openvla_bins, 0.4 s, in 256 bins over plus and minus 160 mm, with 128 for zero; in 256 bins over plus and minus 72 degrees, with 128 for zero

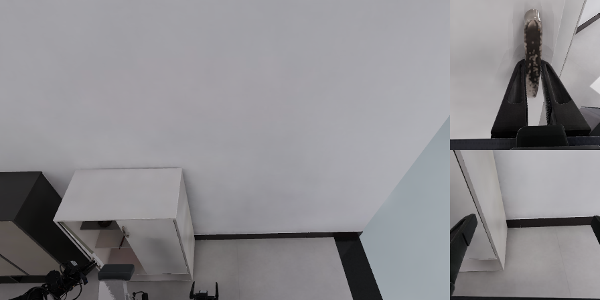R -99 671 1384, 2 -63 77, 100 4 1, 106. L -628 543 1322, 59 -39 71, 80 44 -42, 12. Camera 1701, 0 -69 -73

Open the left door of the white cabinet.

128 128 128 128 128 128 255 123 133 125 128 130 130 0
